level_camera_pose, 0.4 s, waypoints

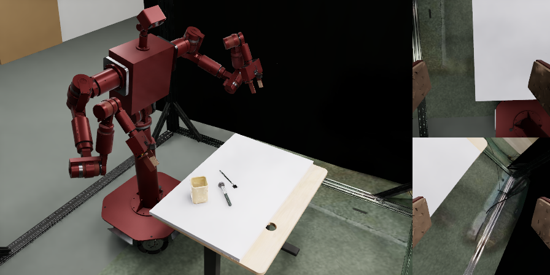R -210 935 1172, 53 76 -37, -4 -42 -91, 74. L 276 932 1840, 34 91 -23, -58 2 -81, 74. Base. Camera 1293, 0 56 83, 100 0 0
R447734543553576463496458409074 L569733710534591477442502419074 B500500500

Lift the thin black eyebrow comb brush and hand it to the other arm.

R447734543553577463497459409074 B520493500
